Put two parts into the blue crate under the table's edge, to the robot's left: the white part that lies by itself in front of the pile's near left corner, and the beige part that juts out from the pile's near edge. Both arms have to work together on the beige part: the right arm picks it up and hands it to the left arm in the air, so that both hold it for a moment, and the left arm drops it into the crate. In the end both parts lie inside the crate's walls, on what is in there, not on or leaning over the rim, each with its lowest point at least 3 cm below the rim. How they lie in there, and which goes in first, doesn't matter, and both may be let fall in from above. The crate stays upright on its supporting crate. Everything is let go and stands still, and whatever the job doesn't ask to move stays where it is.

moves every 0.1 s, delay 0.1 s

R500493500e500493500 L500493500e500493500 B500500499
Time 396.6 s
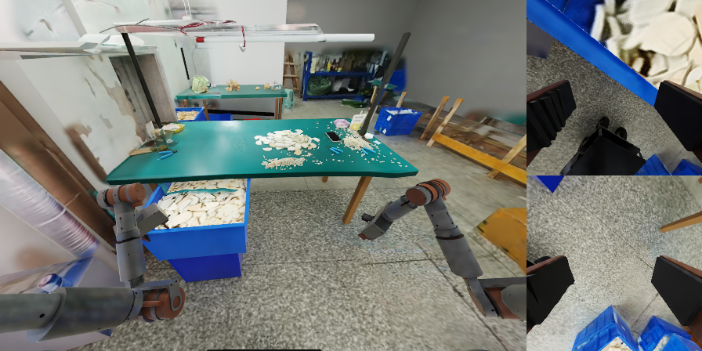C538 R608659354497597526577485562072e644633283 L385659356500597526576483562072e414639288 E500537

R500487499e500486500 L499488498e499487500
R500483499e500482500 L499484498e499483500
R500483501e499481498 L500484500e499481497
R500482500e498479497 L499483499e499479496
R500482499e499481499 L499483498e499481498
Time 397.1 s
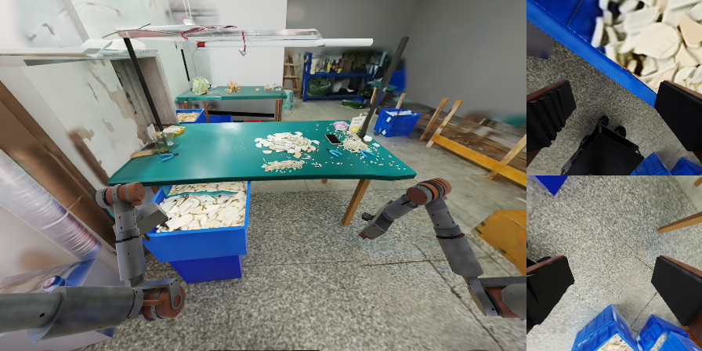C538 R608658354497596526577485562072e645634284 L385658356500596526576483562072e414640288 E500537

R500482499e500482500 L499483498e499482500
R500483500e499481498 L499483500e499481497
R500482499e498480497 L500482499e499479497
R500482499e499481499 L500483498e499481498
R500483500e500482500 L499483498e499483499
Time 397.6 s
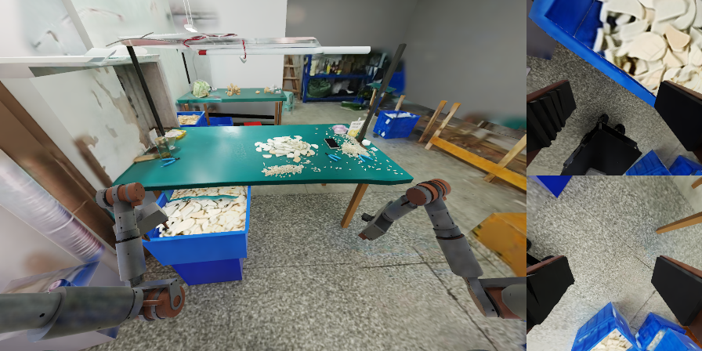C538 R608659354497597526577485563072e645634283 L385658356500597526576483562072e414639288 E500537

R500483500e500482500 L499483499e499483500
R500483500e499481498 L500484500e499481497
R500482499e499479497 L500483498e499479496
R500482499e499481499 L499483498e499481498
R500482500e499482500 L499483499e499482500
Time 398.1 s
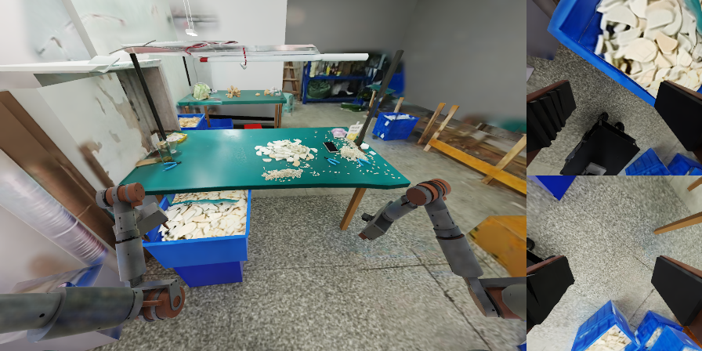C538 R608659354497596526577485562072e645634283 L385658356500597526576483562072e414640288 E500537

R500483499e500482500 L499483499e499482500
R500482499e500482500 L499483499e499482500
R500482500e500482500 L500483499e499482500
R500482500e500482500 L500483499e500482500
R500483499e500482500 L500483499e500482500
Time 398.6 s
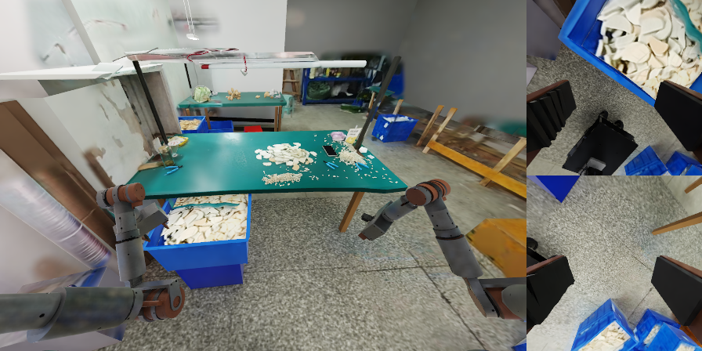C538 R608659354497596526577485563072e644634283 L385659356500597526576483562072e414640288 E500537

R500483500e500483500 L500482500e500482500
R500482500e499482500 L500482500e499482500
R500482499e500482500 L500482500e499482500
R500482499e500482500 L499482500e500482500
R500483500e500483500 L499483499e500483500
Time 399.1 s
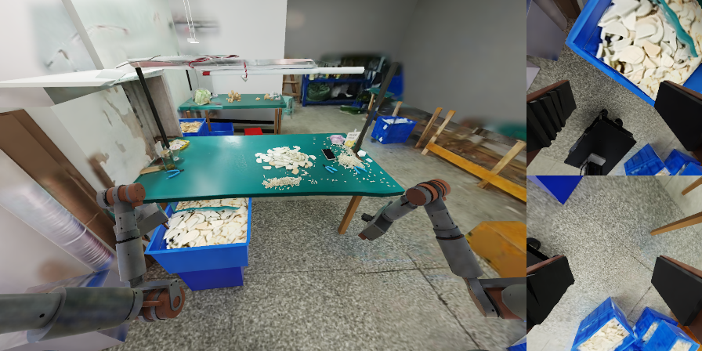C538 R608659354497597526577485563072e644634283 L386658356500597526576483562072e414640288 E500537

R500490501e499488497 L500490500e500488497
R500496499e499494497 L500496499e499493497
Re499498497 Le499498497
Re499498497 Le499498497
Re499498498 Le499498497
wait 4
B504497500
B508494500
B512492500
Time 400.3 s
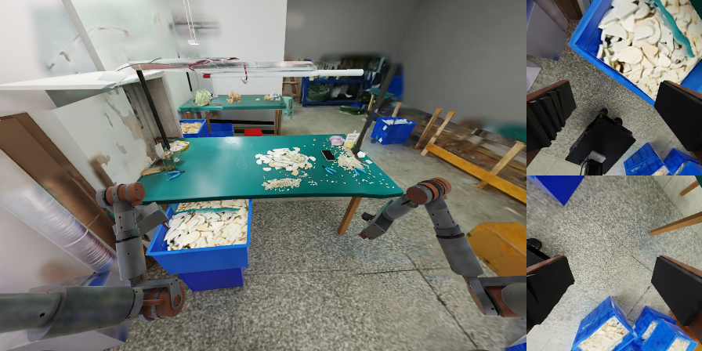C538 R608658354497596526577485562072e645633284 L386658356500597525576483562072e415639288 E500537

B515490500
B516489499
B516488500
B516488500
B516488500
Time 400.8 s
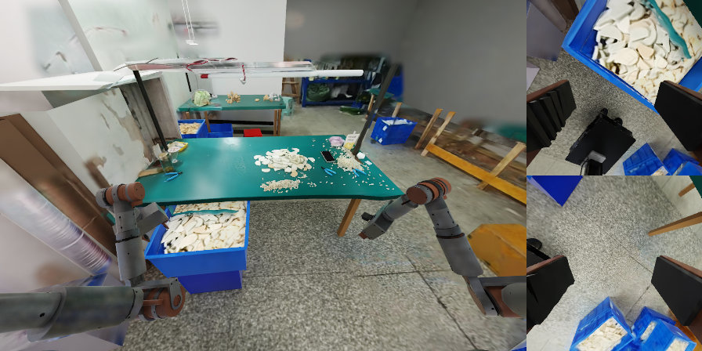C538 R608658354497596526577485562072e645633284 L386658356500597525576483562072e414639288 E500537

B516488500
B516488500
B515488500
B515489500
B515489500
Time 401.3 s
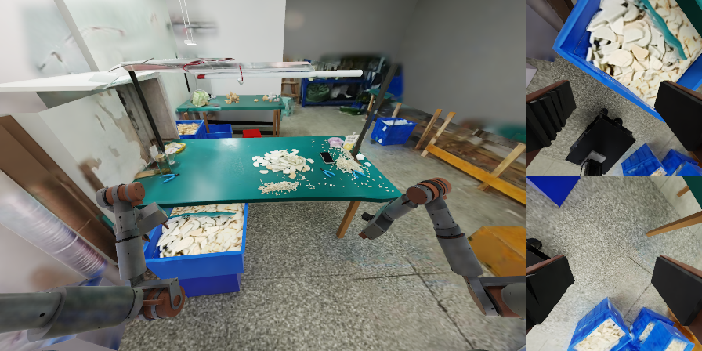C538 R608658354497596526577485562072e645633284 L386658356500597525576483562072e414639288 E500537

B516489500
B516488500
B516488500
B516488500
B516488500
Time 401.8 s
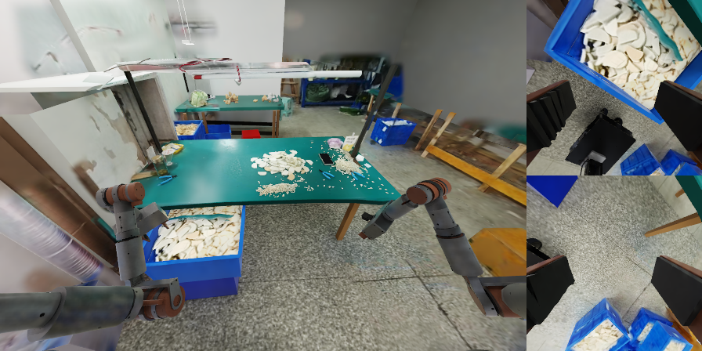C538 R608658354497596526577485562072e645633284 L386658356500597525576483562072e414639288 E500537

B516488500
B516488500
B516488500
B516488500
B516489500
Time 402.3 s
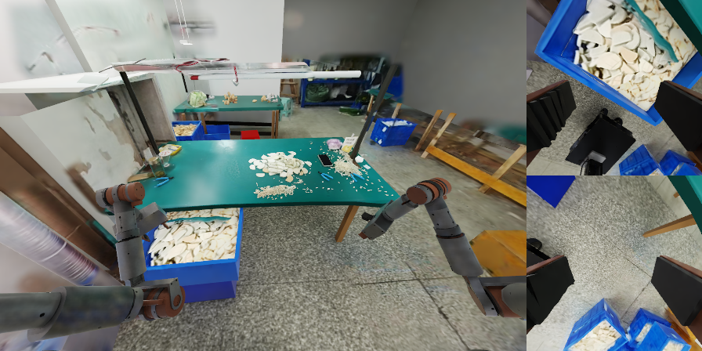C538 R608658354497596526577485562072e645633284 L386658356500597525576483562072e414639288 E500537

B516489500
B516489500
B516488500
B516488500
B516488500
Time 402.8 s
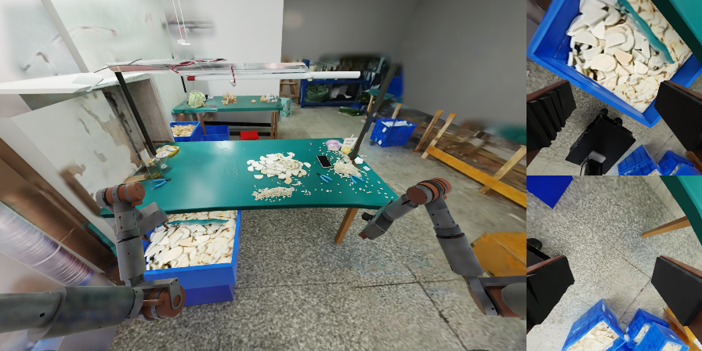C538 R608658354497596526577485562072e645633284 L386658356500597525576483562072e414639288 E500537

B515488500
B515488500
B515488500
B516488500
B516488500
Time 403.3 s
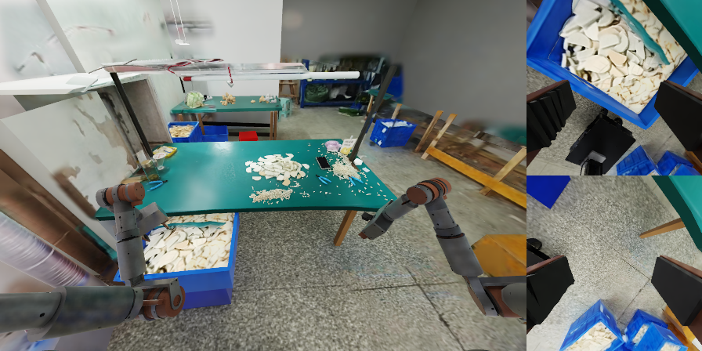C538 R608658354497596526577485562072e645633284 L386658356500597525576483562072e414639288 E500537

B516489500
B516489500
B516489500
B516488500
B516488500
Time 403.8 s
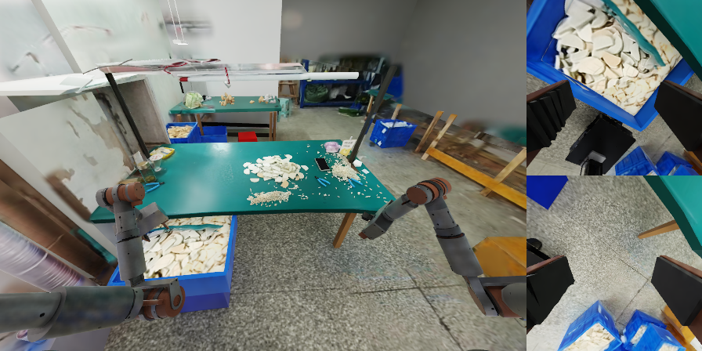C538 R608658354497596526577485562072e645633284 L386658356500597525576483562072e414639288 E500537

B516488500
B516488500
B516488500
B516488500
B516488500
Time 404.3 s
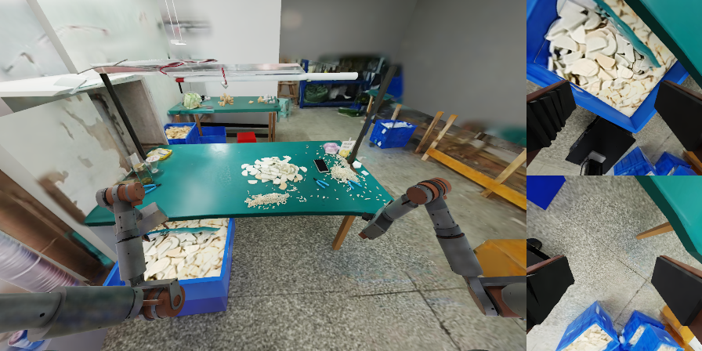C538 R608658354497596526577485562072e645633284 L386658356500597525576483562072e414639288 E500537

B516488500
B516489500
B515489500
B515489500
B515488500
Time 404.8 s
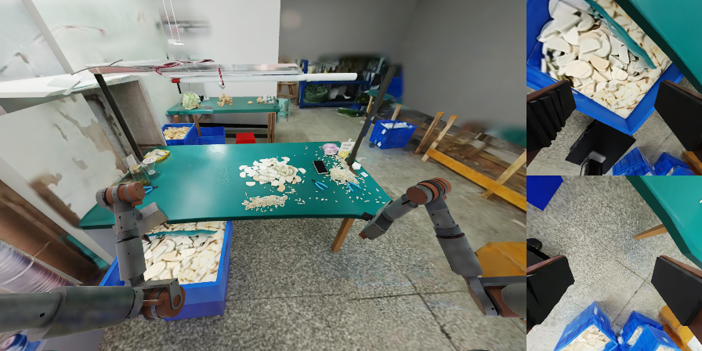C538 R608658354497596526577485562072e645633284 L386658356500597525576483562072e414639288 E500537

B516488500
B516488500
B516488500
B516488500
B516488500
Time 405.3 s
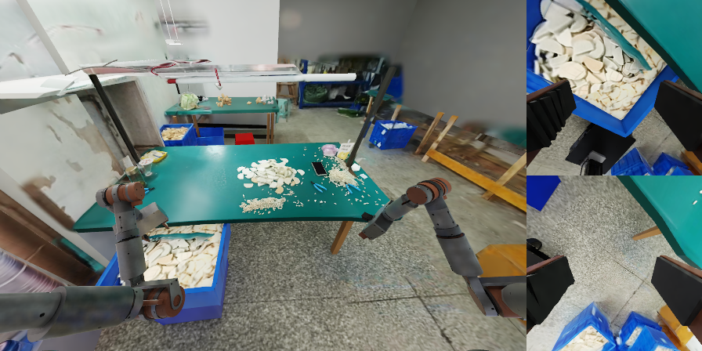C538 R608658354497596526577485562072e645633284 L386658356500597525576483562072e414639288 E500537

B516488500
B516488500
B516489500
B516489500
B516489500
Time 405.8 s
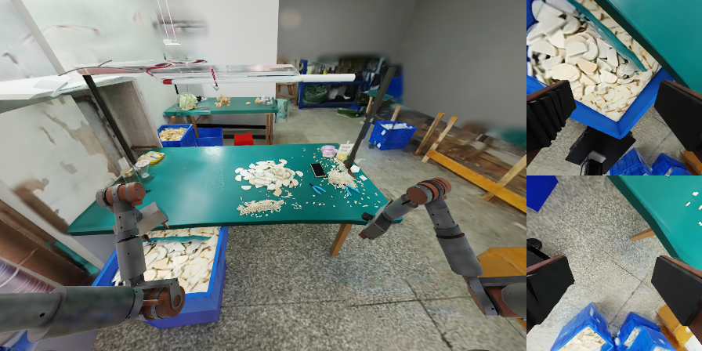C538 R608658354497596526577485562072e645633284 L386658356500597525576483562072e414639288 E500537

B516488500
B516488500
B516488500
B516488500
B515488500
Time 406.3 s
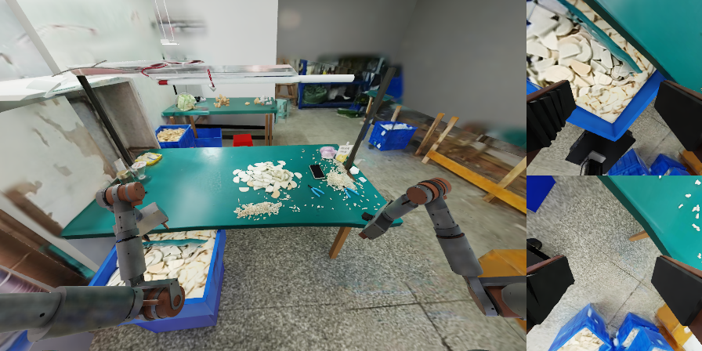C538 R608658354497596526577485562072e645633284 L386658356500597525576483562072e414639288 E500537

B515488500
B515488500
B516489500
B516489500
B516489500
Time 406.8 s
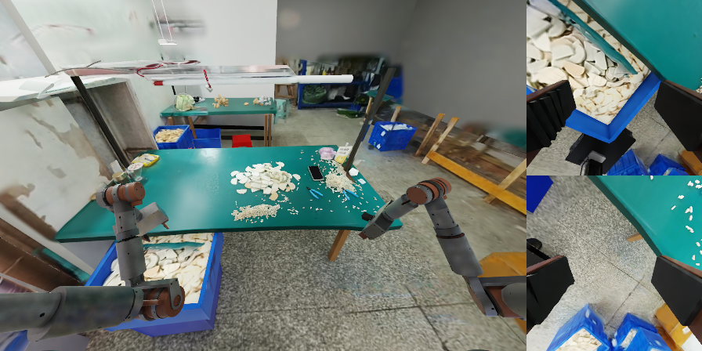C538 R608658354497596526577485562072e645633284 L386658356500597525576483562072e414639288 E500537

B516488500
B516488500
B516488500
B516488500
B516488500
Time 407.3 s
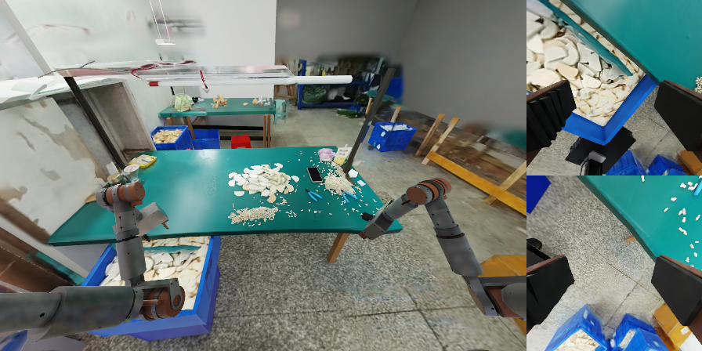C538 R608658354497596526577485562072e645633284 L386658356500597525576483562072e414639288 E500537

B516488500
B516488500
B516488500
B516489500
B516489500
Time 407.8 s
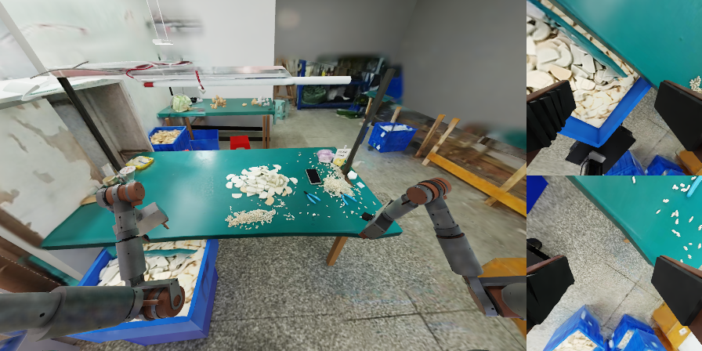C538 R608658354498596526577485562072e645633284 L386658356500597525576483562072e414639288 E500537

B516489500
B515488500
B515488500
B516491501
B518494501
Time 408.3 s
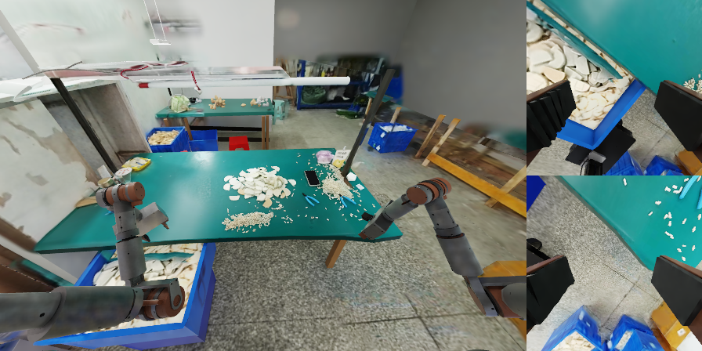C538 R608658354498596526577485562072e644633284 L386658356500597525576483562072e414639288 E500537

B519496502
B519497502
B519498502
B519498502
B519498502
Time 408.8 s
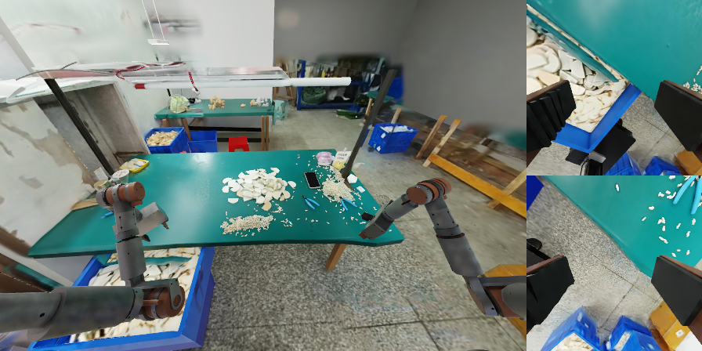C538 R608658354498596526577485562072e645633284 L386658356500597525576483562072e414639288 E500537

B519498503
B519498503
B519498503
B519498503
B519498502
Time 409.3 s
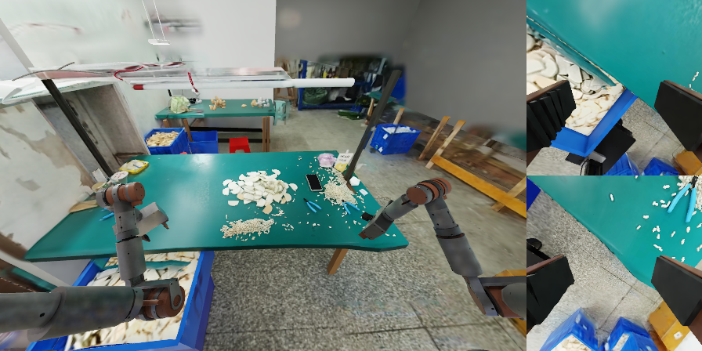C538 R608658354498596526577485562072e645633284 L386658356500597525576483562072e414639288 E500537

B519498502
B519498502
B519498503
B519498503
B519498503
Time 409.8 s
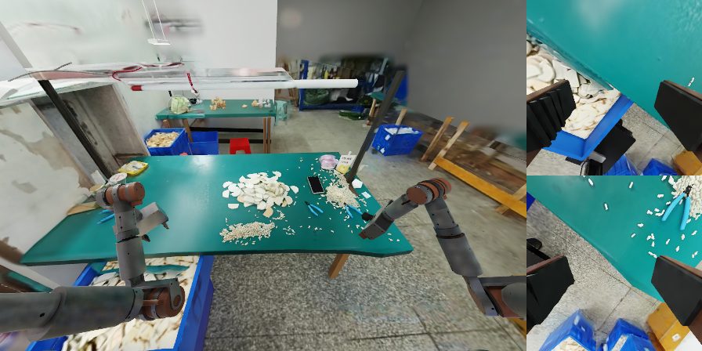C538 R608658354498596526577485562072e645633284 L386658356500597525576483562072e414639288 E500537

B519499503
B519499503
B520499502
B520498502
B520498503
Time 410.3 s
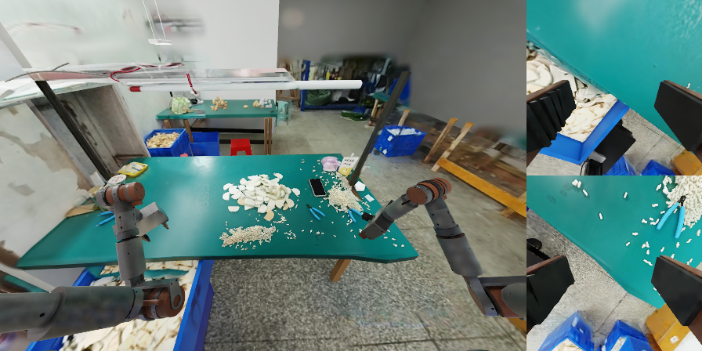C538 R608658354498596526577485562072e645633284 L386658356500597525576483562072e414639288 E500537

B519498503
B519498503
B519498503
B519498502
B519498502
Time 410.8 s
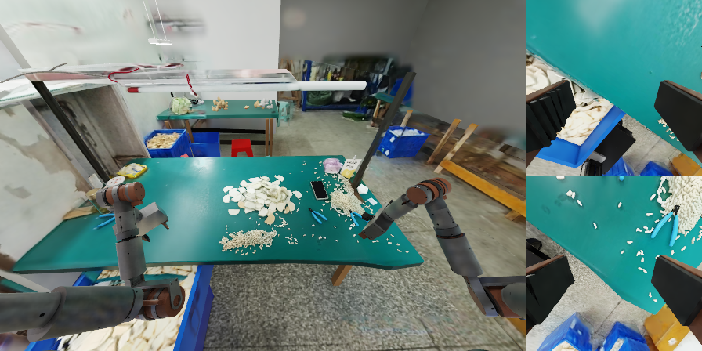C538 R608658354498596526577485562072e645633284 L386658356500597525576483562072e414639288 E500537

B519499503
B519499503
B519499503
B519498503
B519498502
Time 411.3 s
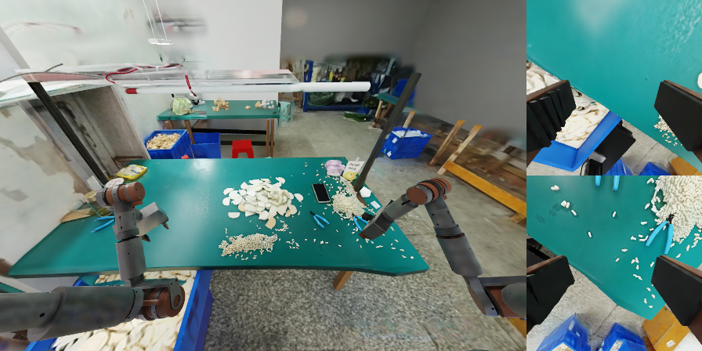C538 R608658354498596526577485562072e645633284 L386658356500597525576483562072e414639288 E500537

B519499502
B519499502
B519499503
B519499503
B519499503
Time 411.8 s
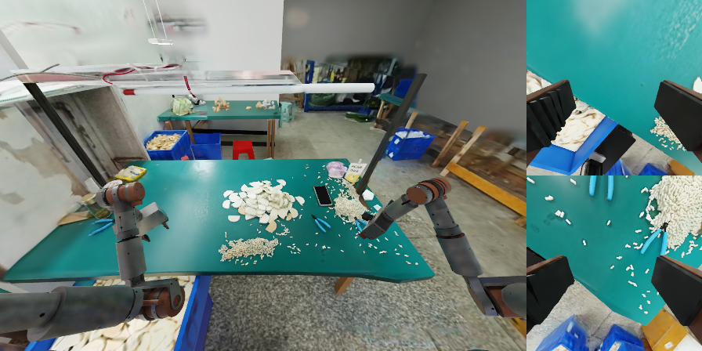C538 R608658354498596526577485562072e645633284 L386658356500597525576483562072e414639288 E500537

B519499503
B519499503
B519499502
B519499502
B520499502
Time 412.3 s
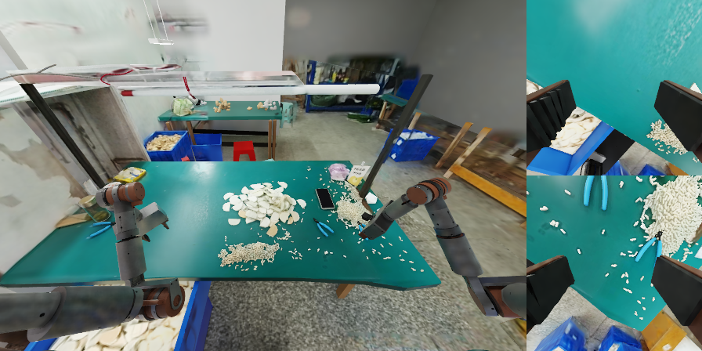C538 R608658354498596526577485562072e645633284 L386658356500597525576483562072e414639288 E500537

B520499503
B520499503
B519499503
B519499503
B519499502
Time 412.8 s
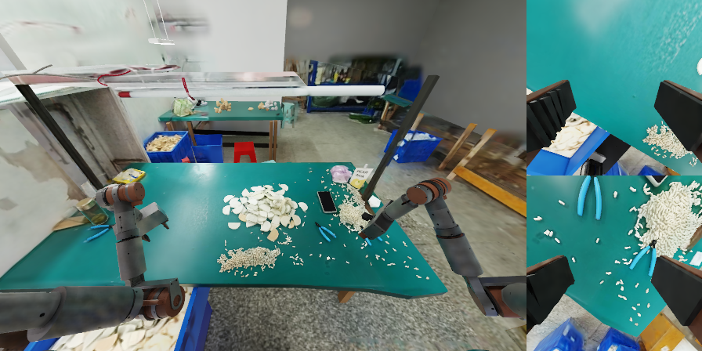C538 R608658354498596526577485562072e645633284 L386658356500597525576483562072e414639288 E500537

B519499502
B519499502
B519499503
B519500503
B519500503
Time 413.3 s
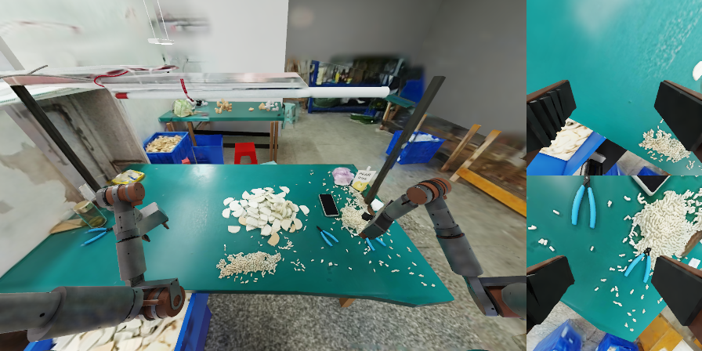C538 R608658354498596526577485562072e645633284 L386658356500597525576483562072e414639288 E500537

B519500503
B519500503
B519500502
B519500502
B519500503
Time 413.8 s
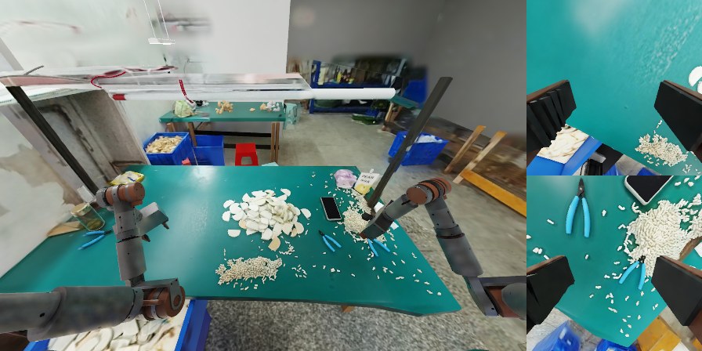C538 R608658354498596526577485562072e645633284 L386658356500597525576483562072e414639288 E500537

B519500503
B519500503
B514501502
B510501501
B505501500
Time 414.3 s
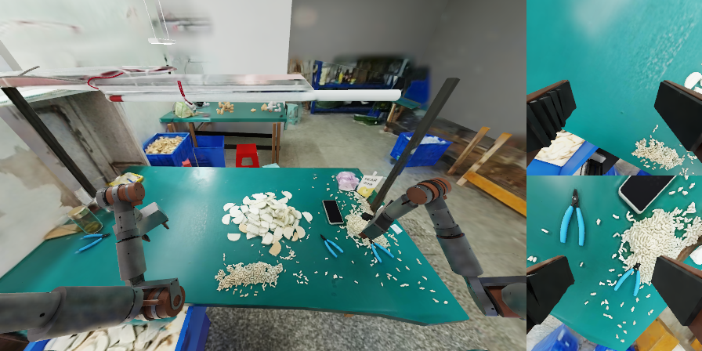C538 R608658354498596526577485562072e645633284 L386658356500597525576483562072e414639288 E500537

hold
hold
hold
R491502500499505501484 L508502502499497500490
R481505500498510501484 L515505504498494499490
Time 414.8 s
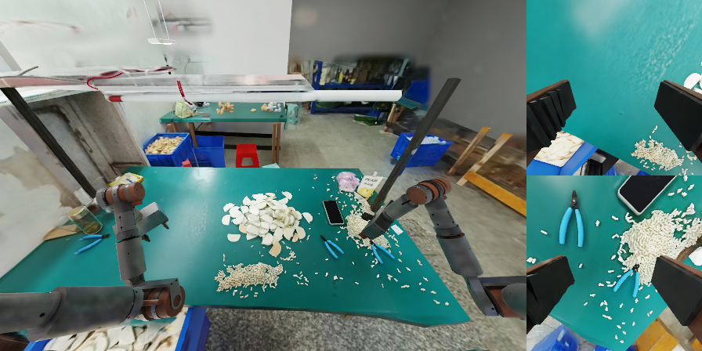C538 R607658354498597526578485561067e643634284 L386658356500597525576484563069e415639288 E500537

R466507500498515502494 L527508507497491498500
R456508500497520503500 L534510509496488498500e511498497
R447510500496523503500 L541512510496487498500e509498497
R443511500496524503500e446505513 L541514510495487499500
R441511499496525504500e446502509 L544513510495486498500
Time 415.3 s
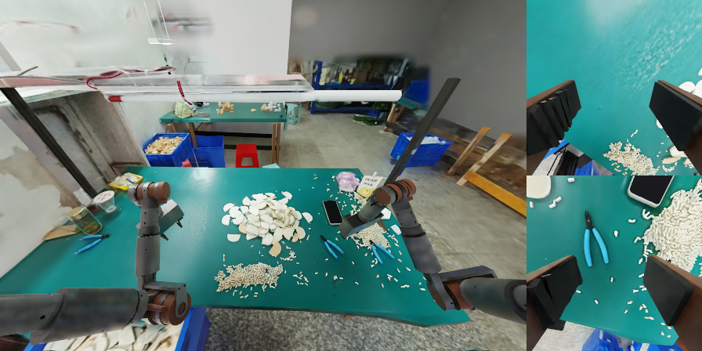C538 R587664354502598520595492529057e621639289 L401664360498598518559487579063e421637288 E500537

R443511499496525504500 L544512511495485498500e508494505
R442511499496525504500 L544513511495486498500e499496508
R442511499495525503500 L542513511495486498500
R441511498495525504500 L542513511495485498500
R442511498496525504500 L542513512496485498500e499491515
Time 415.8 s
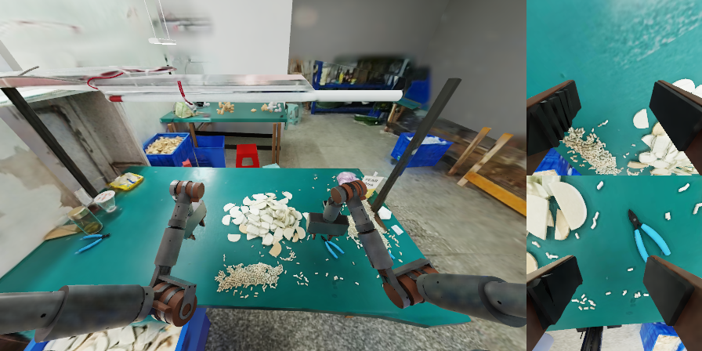C538 R558670354504599510598498480057e591638291 L424671365498600508533493594063e427633291 E500537

R443512498495525503500 L543513511496486498500e499490516
R443512498495526503500 L541514511495486499500
R442514498496522504500 L541516512497491499500
R442516498497518503500e469481503 L542516511498496499500e501487516
R450517498498509501500e481483508 L534515509
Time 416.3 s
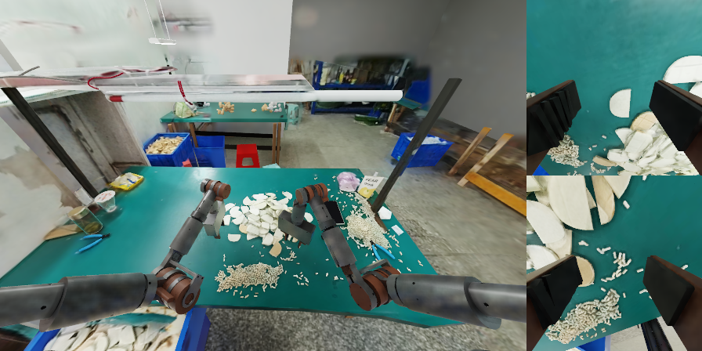C538 R528679354500600501579501438057e565631290 L448680371501600500510500600063e429627298 E500537

R460516499 L526512509
R472512499 L519509505
R481507499 L513505503e490498510
R491503500e504496508 L506502502e489501507
R498500500e508499508
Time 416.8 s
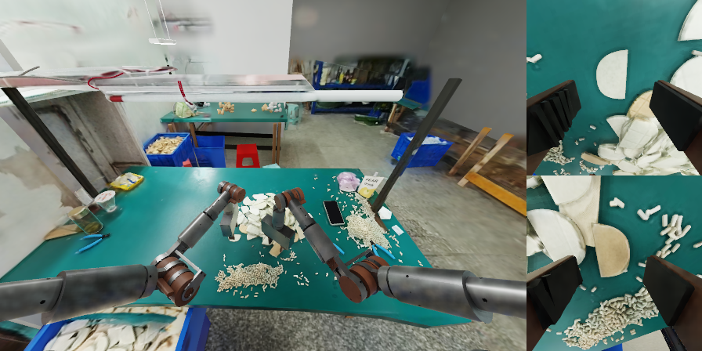C538 R512685353499600500576500435057e557625292 L461685373502600499509501600063e429623303 E500537

R502499502
hold
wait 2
R499503498500499500500 L500503499
R498506495500497500500 L500506497
R498509492500495501500 L499509496
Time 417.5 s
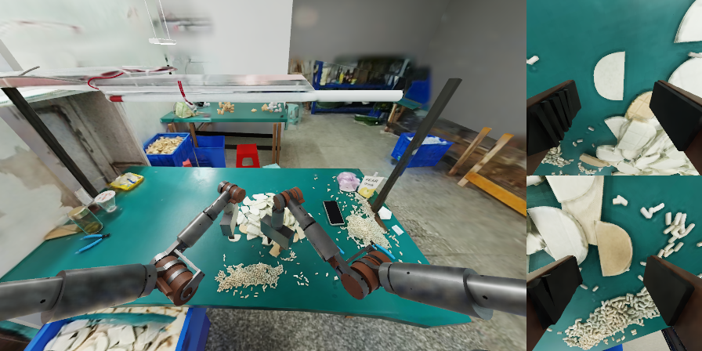C538 R511686354500600500577500436057e559625294 L461686373501600500509500600063e428623304 E500537

R497511491500494501500e512505503 L498511496501499500500e483509502
R497509492499496500500e513502507 L498508497e479508505
R501505497500497499500 L496506498
L499503499
hold
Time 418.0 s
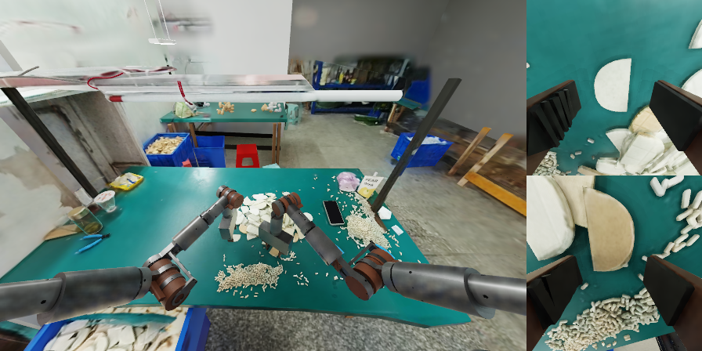C538 R510690350499600500581501442057e563627294 L459690372501600501509499600063e422626304 E500537

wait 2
R500503500 L502503498
R500506500 L504505496499500501500
R500504500 L503504497e491498507
R500505500e506498507 L502504499e486499509
R500507500e508498508 L498506501
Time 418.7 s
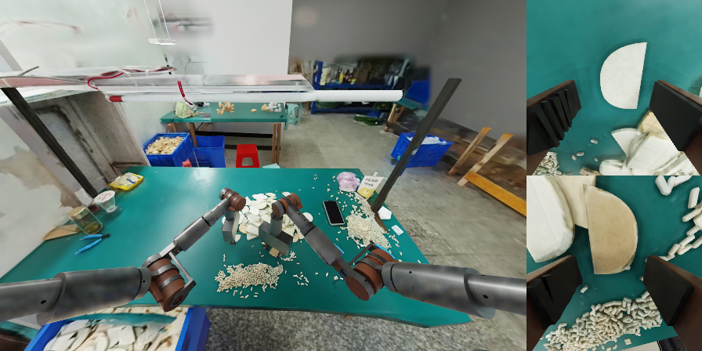C538 R509692350499600500581501442057e563627294 L461692370501600499509501600062e421626305 E500537

R502507501 L499506500
R501506500 L499505500
R500504500 L500504500e488499507
R500503500 L500504500e486498509
Re504497506 L497502501
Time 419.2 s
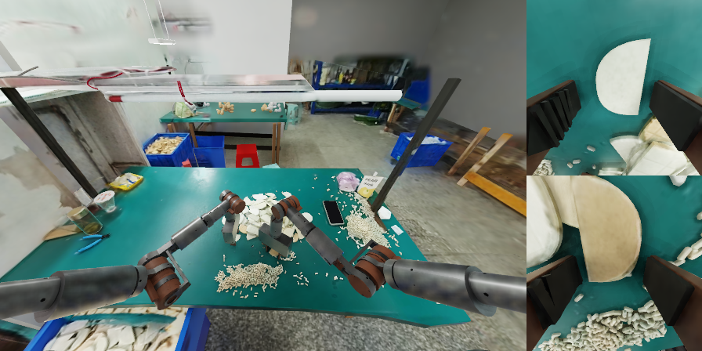C538 R510695350499600500582501442057e565627295 L462694370501600499509501600062e418626307 E500537

Re504497506
hold
hold
hold
R500500500500500499469 L500500501500500500464
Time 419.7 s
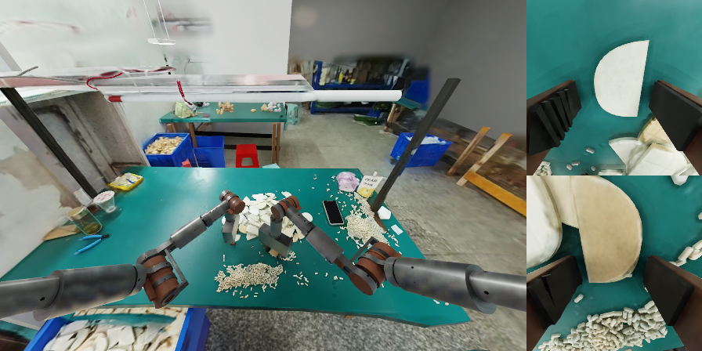C538 R509695350499600500581501442057e566626297 L461695371501600500509500600062e416626308 E500537

R500500500500500499469 L500500500500500500464
R500500500500499500485 L500499500500500500484
R501498498500500500485 L500500500500500500488
R500499499500500500485 L500500500500500500488
L500500500500500500488
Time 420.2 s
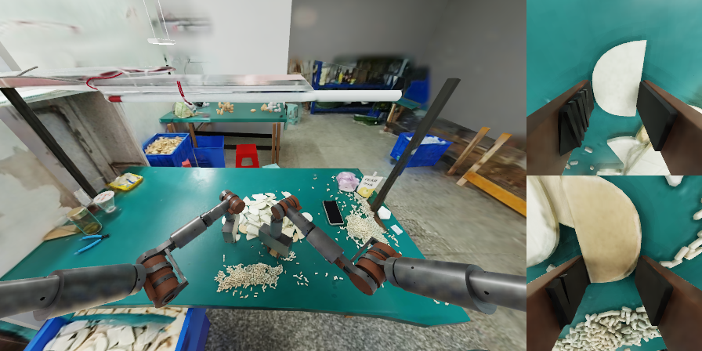C538 R510694350499600500581501442041e566626297 L461695371501600500509500600039e416626308 E500537

R500495500 L500495500
R500490500 L500490500
R500482500 L500482500
R500476501 L500476501e491495509
R500478501e506494510 L501478501e490494511
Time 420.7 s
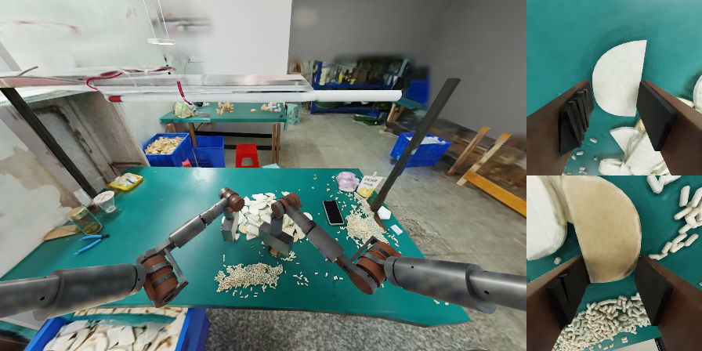C538 R510689349500600499582500442041e567626297 L461690370501600500509500600038e416626308 E500537

R500482501e506494510 L499483501
R501491502 L500491501
R499497501 L501497501
hold
hold
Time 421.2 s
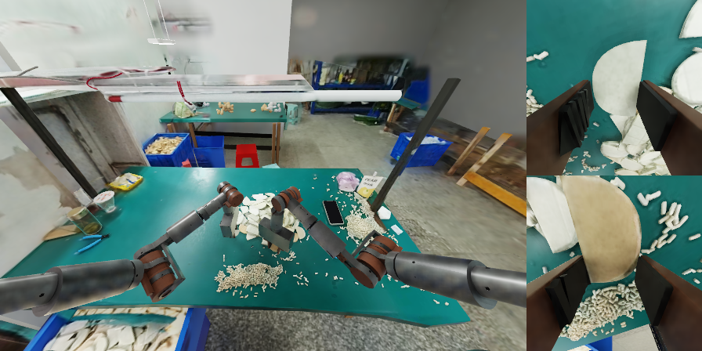C538 R510684349499600500582500442041e568625300 L461684371501600500509500600038e412625310 E500537

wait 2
R497500499502496501490 L494500491502504497490
R495499499503492502490 L488500483503508495490
R491498498505487503490 L480503470505513493490
R488498497507483503490 L475503462507517490490
R486499495508480503490 L469505454507519489490
R485498495508479504490e515505501 L466504450508521488490
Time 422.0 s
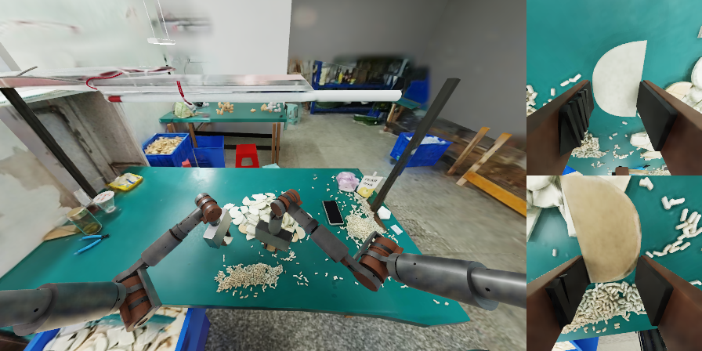C538 R505682349494599508592509463041e571627299 L452683358515598508530488595038e395638296 E500537

R485498495508478505490e517505503 L465504448509522488490
R486498496509478504490 L465504448508521488490
R485498495509479504490 L465504449508521488490
R484498495508478504490 L464503449508521488490e450495427
R485498495508478504490 L464506448505523486490e578519403
